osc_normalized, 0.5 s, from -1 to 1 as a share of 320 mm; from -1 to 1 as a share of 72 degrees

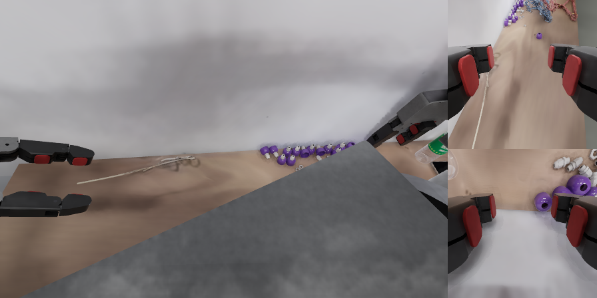R 304 -845 55, 10 -2 -99, 31 95 1, 106. L 471 189 309, -13 -78 -61, -98 19 -4, 106. Base. Head -25 55. Camera 126 -28 778, 50 -22 -84, -42 -91 -1

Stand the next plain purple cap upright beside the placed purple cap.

[0.020, -0.008, -0.035, 0.001, -0.002, -0.004, -1.00, 0.000, 0.000, 0.000, 0.000, 0.000, 0.000, -0.99, 0.000, 0.000, 0.000, 0.000, 0.000]
